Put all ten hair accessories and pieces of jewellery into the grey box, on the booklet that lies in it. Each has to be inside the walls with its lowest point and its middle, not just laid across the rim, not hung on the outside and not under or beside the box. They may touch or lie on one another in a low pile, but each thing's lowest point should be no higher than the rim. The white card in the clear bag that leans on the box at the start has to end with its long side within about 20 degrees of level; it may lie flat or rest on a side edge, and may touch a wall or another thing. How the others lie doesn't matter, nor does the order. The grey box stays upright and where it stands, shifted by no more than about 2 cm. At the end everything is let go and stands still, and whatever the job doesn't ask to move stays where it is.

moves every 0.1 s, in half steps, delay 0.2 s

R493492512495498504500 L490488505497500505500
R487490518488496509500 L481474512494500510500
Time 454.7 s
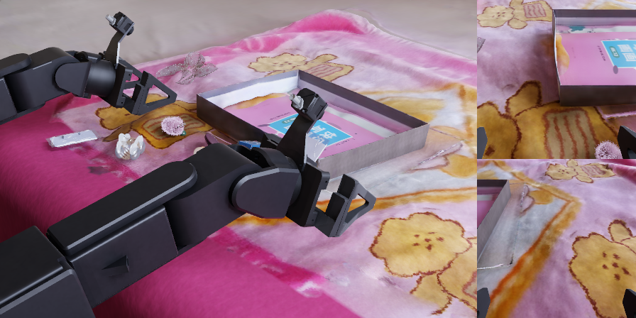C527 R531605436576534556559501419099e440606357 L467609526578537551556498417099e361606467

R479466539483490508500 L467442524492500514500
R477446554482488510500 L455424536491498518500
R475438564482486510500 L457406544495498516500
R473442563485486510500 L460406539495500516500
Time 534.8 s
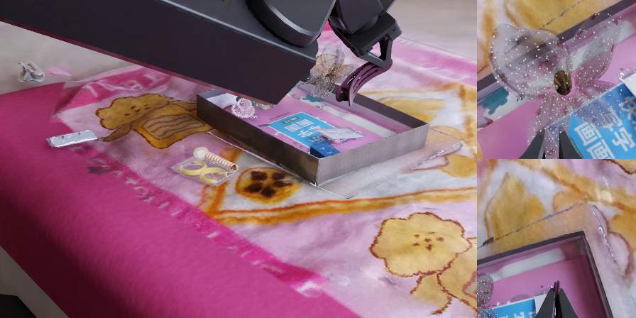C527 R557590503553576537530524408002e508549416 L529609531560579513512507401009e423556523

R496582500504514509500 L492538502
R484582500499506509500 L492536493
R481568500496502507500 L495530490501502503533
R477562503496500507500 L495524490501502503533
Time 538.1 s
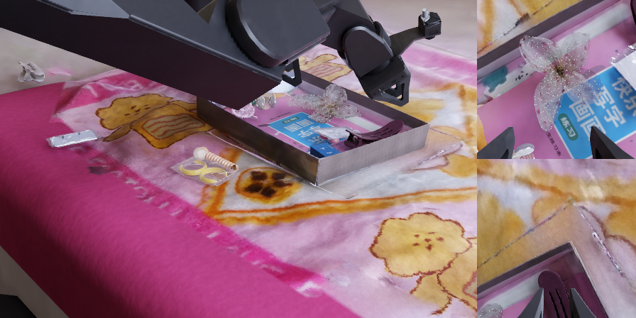C527 R563604503556575536519531407019e503554420 L523605531555582514514508401057e418557526

R436502494487482502540 L449494481495498504500
R430510481485482502540 L431504475494496506500
R429512478482482503534 L430506469494496506500
R428506484484480504518 L432502466495496504500
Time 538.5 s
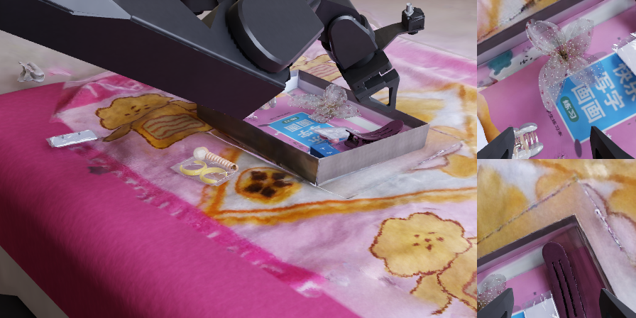C527 R552604501549581533524524406079e504555418 L514604530551585516519507402057e412559528

R427502486485478502505 L434494462493498503500
R425506480485478502500 L428496464495498504500
R449510483490486501500 L452498475
R448510485489486503500 L452498475498500503500
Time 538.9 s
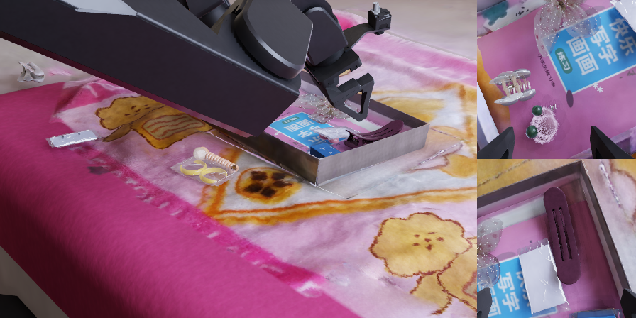C527 R538603498541586529535515407096e506556414 L500604525546588514524503403057e402562530

R436512478484484507500 L441498474494496506500
R429506478484480504500 L426500472496494507500
R454500486491484499500 L449502481
R457496490493484500500e504500493 L453498474496500502500
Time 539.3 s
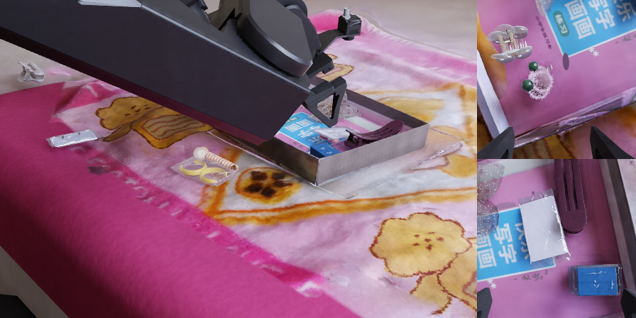C527 R525606494533591524543508410096e507556412 L489605522541590514528502404057e395564532

R448494482488484504500 L440498471495496504500
R433500480487480506500 L422504471496496507500
R455498489492484502500 L448504478
R458496488493484503500 L452498478498498503500e474484512
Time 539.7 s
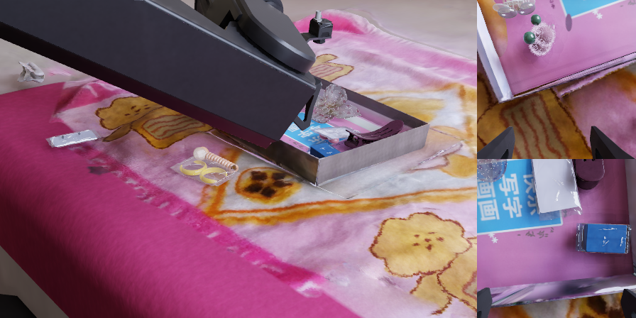C527 R514606491527594520552504415096e508555412 L478605518538592513532500405057e387564533

R447500480490484505500 L440496475497494505500e470478515
R431504479489480507500 L419504467497498510500
R453500488493484503500 L449500472497502505500
R466504491496488502500 L448508466496502507500
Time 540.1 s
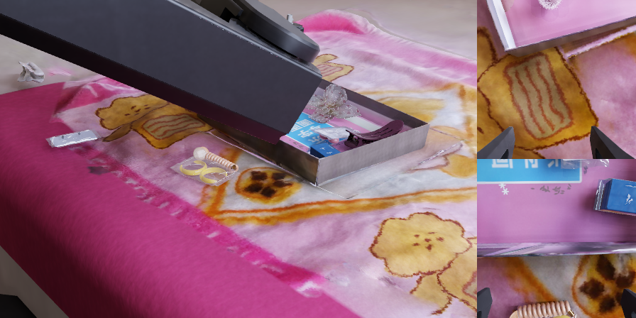C527 R502607488520597517562501421096e508553412 L466603515534593514537500407057e380563535

R467510489493488503500 L434508470497496510500e476478513
R457516486492486505500e500490507 L419508467497496510500e466468517
R467514489493490503500e503488507 L442506472498502508500
R489504495498494499500 L453496474498502503500
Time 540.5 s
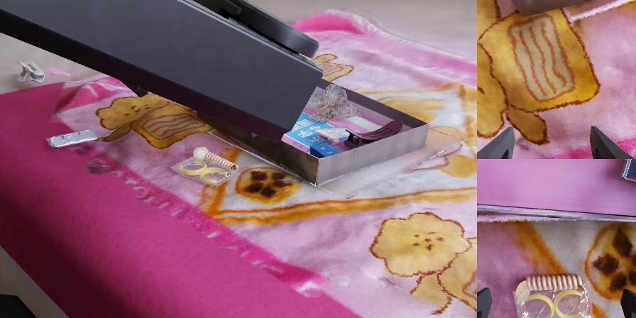C527 R495609486515598515567501425096e508553413 L454605512528595513542500409057e375560536

R499504502 L439504470496498507500
R496508500 L427508470497496510500e477474512
R495510497 L440512471497498510500e487472513
R495506497e501492505 L456510473496504507500
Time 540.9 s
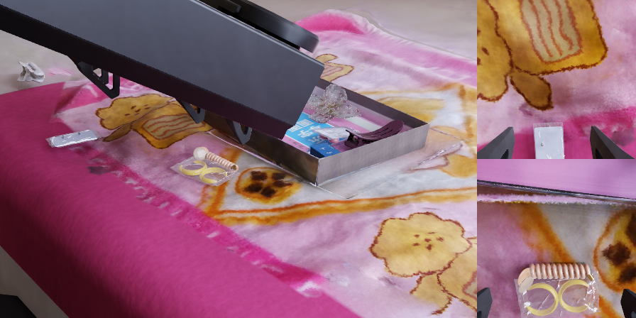C527 R494610486515598514568500427096e508552413 L445605509526596513546500411057e370557538

R495506497e501490505 L470506484499500502500
R496504495 L464514485497498505500
R503496502 L469518481497502505500e497490505
R502496501 L473516486497502505500e500486507
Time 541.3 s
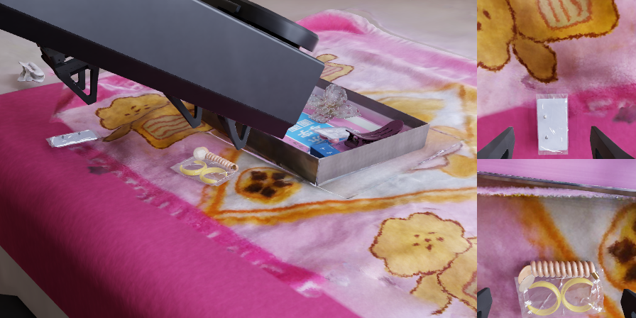C527 R493612485513598514568501427096e508552413 L439606506524596512547500412057e368554539

L475510487499502506500
L487502494
L490510489
L490516494
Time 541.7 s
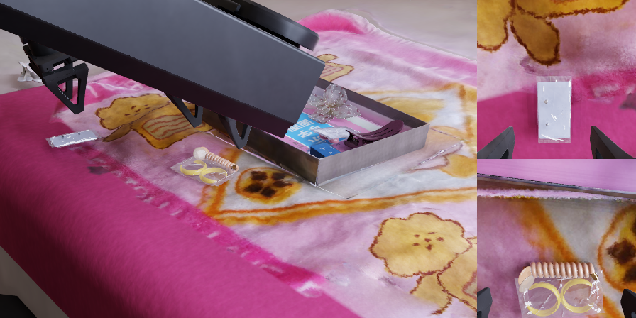C527 R493612486514598514568501427096e508552413 L435608505522597512547500412057e366553539

L490518494
L487516494
L492510498
L494508499e505496503
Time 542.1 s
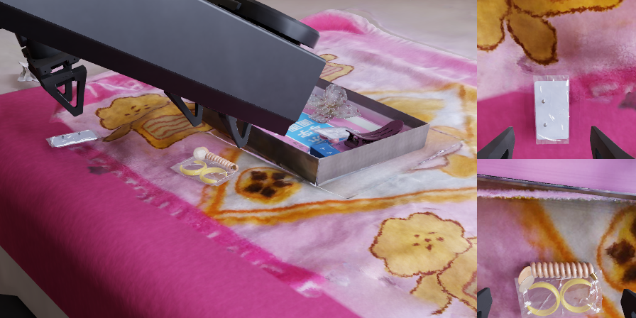C527 R493611486514598514568501427096e508552413 L435609504523597512547500412057e366554539

L494508499
L490510497499500506500
L495504501
L497504501
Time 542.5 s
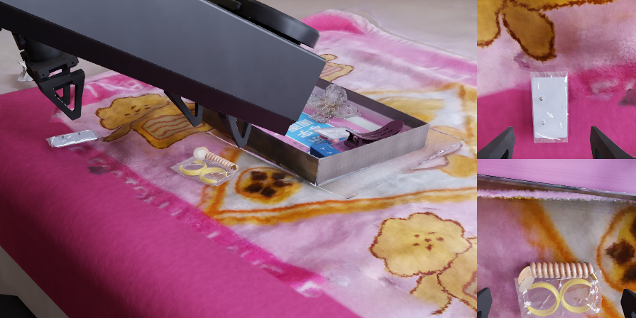C527 R493611486514598514568500427096e508552413 L434610503522597511547499412057e366554539

L496506500
L496506500
L496506500
L496506500
L496506500
L496504500
hold
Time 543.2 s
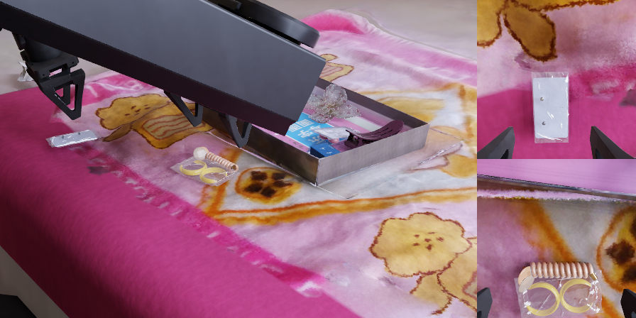C527 R493611486514598514568500427096e508552413 L434610503522597511547500412057e367554539

hold
hold
R503514499498498499500 L499516502
R504528498 L498532503
R503544495 L496544502
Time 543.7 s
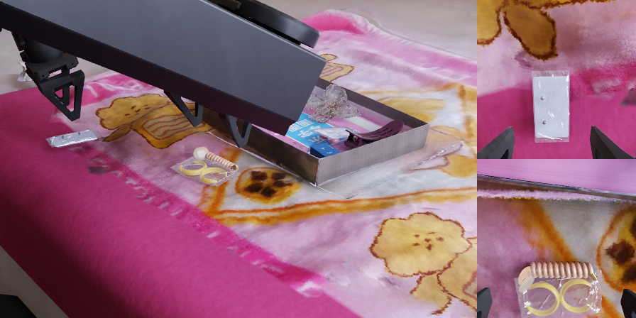C527 R493611486515598515569500428096e508552413 L434611504522597512546500411057e366554538

R501550494 L493548496
R495552490497504505500 L501536498
R496542491497504505500 L505528496
R500534493 L507524492
